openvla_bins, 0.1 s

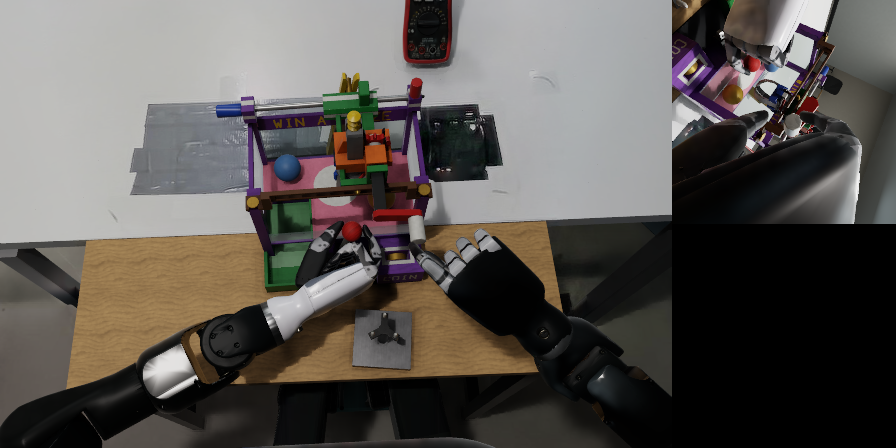R 96 31 709, -64 -44 62, -54 -32 -78, 30, tips -6 86 169, -6 140 177, -16 97 119, -34 98 119, -51 98 109. L 24 3 834, 18 -89 41, 98 16 -8, 25, tips -14 94 170, -15 145 176, 1 103 122, 22 107 121, 38 110 118. Camera 872, -3 -40 -92

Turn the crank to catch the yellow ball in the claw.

133 128 128 128 128 128 98 128 128 128 128 128 128 128 128 128 128 128 128 128 128 128 130 128 128 127 125 129 0 128 128 128 128 127 128 128 128 128 128 128 128 128 128 128
